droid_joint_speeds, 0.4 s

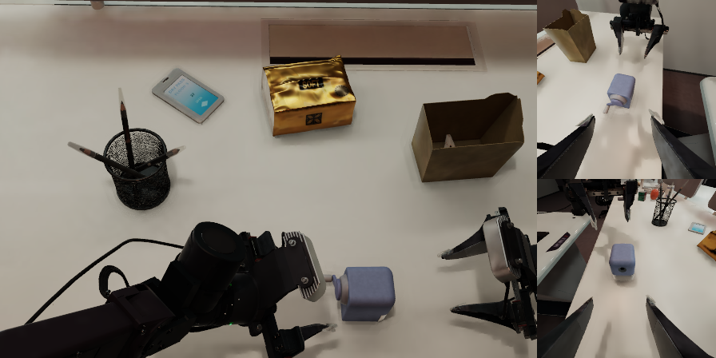R joints -16 125 88 -87 -56 -130, 339 -256 84, -8 88 -47, 100 8 -2, 69. L joints -43 97 54 7 23 19, 295 -58 111, 27 -80 -54, -95 -32 1, 80. Camera 27 4 866, 50 0 -87, 5 -100 3

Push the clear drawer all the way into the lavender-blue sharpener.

done
